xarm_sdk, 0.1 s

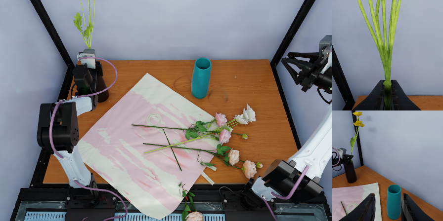R 291 -336 494, 73 68 -9, 68 -73 -1, 25. L 549 345 251, 99 11 3, 11 -99 -13, 4. Camera -173 -5 959, 53 2 -85, 2 -100 -2
right.set_servo_cartesian([290.7, -335.6, 493.9, -171.0, -84.9, 33.9])
right.set_gripper_position(246)
left.set_servo_cartesian([549.3, 344.5, 251.4, -78.2, -82.6, -95.6])
left.set_gripper_position(37)

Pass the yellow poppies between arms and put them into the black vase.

right.set_gripper_position(247)
left.set_servo_cartesian([548.5, 345.3, 252.7, -76.2, -82.2, -97.3])
left.set_gripper_position(0)
